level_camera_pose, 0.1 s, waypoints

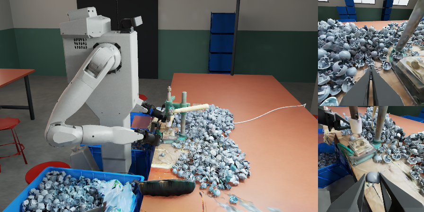R 7 833 1654, 59 48 65, 76 -6 -64, 35. L 94 823 1943, 88 32 -36, -37 -2 -93, 4. Camera 899, 0 34 94, 100 0 0
R502708664559548565576494436035 L524706736588532464463498407004

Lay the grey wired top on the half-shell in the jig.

R503705668563543565572500430028 L519704731582529451450498414000
